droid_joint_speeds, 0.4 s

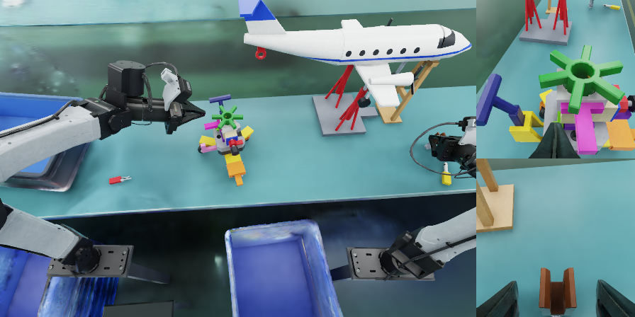R joints -47 101 43 20 -36 -26, 357 -632 66, 86 -5 -50, -5 -100 1, 56. L joints -27 90 63 -5 42 23, 337 104 211, 26 -88 -40, -96 -28 0, 0. Camera -85 -3 714, 49 1 -87, 1 -100 -1

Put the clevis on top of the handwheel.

[0.03, 0.06, 0.03, 0.05, 0.02, 0.02, 0.43, 0.00, 0.00, 0.00, 0.00, 0.00, 0.00, 1.00]
